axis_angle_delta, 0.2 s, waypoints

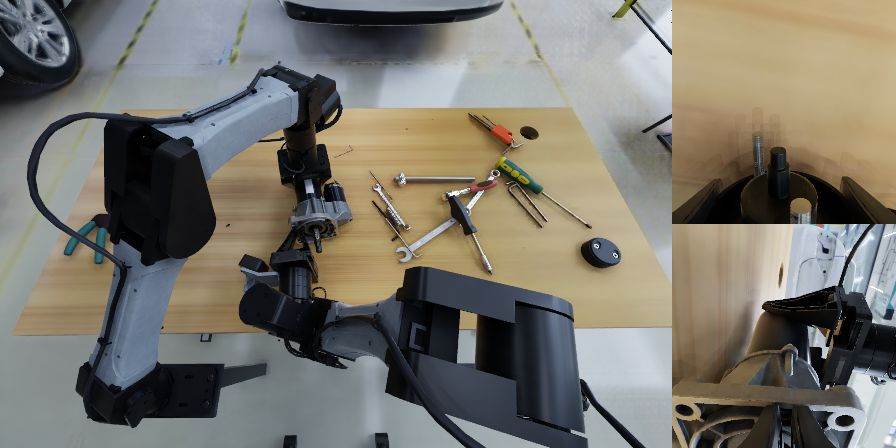R 271 80 60, 99 6 -16, 15 15 98, 8. L 415 70 28, 1 1 -100, 20 -98 -1, 59. Camera 55 5 547, 44 -1 -90, 0 -100 1

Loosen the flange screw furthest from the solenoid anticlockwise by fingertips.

right position: 0.0 -0.1 0.1; rotation: -0.96 -0.24 0.17 2.6; gripper: 0.0
left position: -0.2 0.0 0.1; rotation: -0.14 0.26 -0.96 0.6; gripper: 1.8
